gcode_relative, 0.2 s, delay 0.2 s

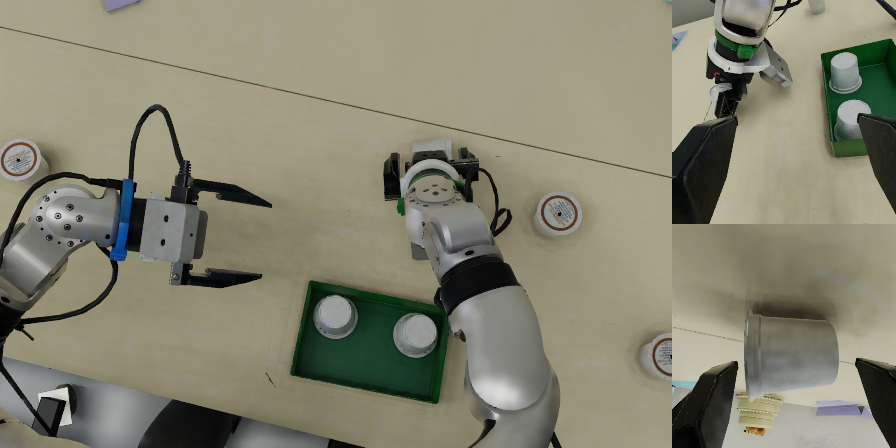R 434 -53 35, 62 11 -78, -33 93 -14, 69. L 257 87 156, 24 -90 -37, -96 -16 -25, 65. Camera 133 -35 846, 23 7 -97, 31 -95 0

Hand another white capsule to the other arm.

T1 G91 G1 X0.4 Y0.5 Z-1.1 A0.2 B0.1 C0.2 S65.7
T2 G91 G1 X-2.1 Y-8.2 Z13.8 A3.2 B0.6 C-2.7 S66.3
